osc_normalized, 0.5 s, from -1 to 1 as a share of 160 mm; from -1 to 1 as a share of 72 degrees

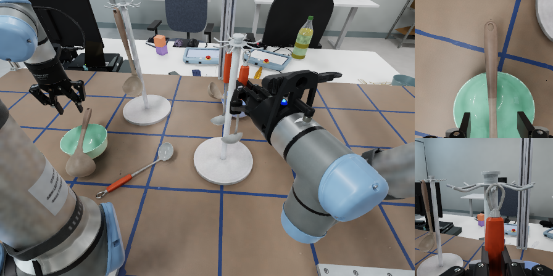R 393 -28 339, 92 38 -9, 38 -93 -1, 14. L 472 495 174, 3 1 -100, 28 -96 0, 52. Camera -35 30 598, 70 4 -71, 7 -100 2

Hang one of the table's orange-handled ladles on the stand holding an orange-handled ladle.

[-0.004, -0.002, -0.001, -0.001, -0.001, -0.002, 1.00, 0.000, 0.000, 0.000, 0.000, 0.000, 0.000, -0.18]
